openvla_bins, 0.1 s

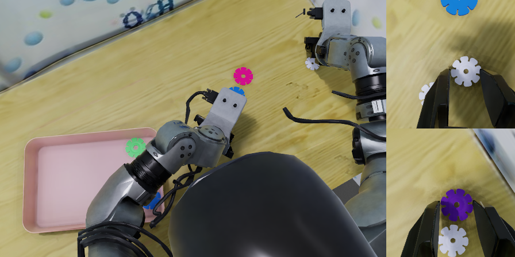R 266 -178 770, 4 -31 95, 100 7 -2, 30. L 55 3 721, 23 -16 96, 88 46 -14, 30. Camera 713, 0 -28 -96

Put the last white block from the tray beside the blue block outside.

128 129 130 128 128 128 85 128 128 129 128 128 128 85
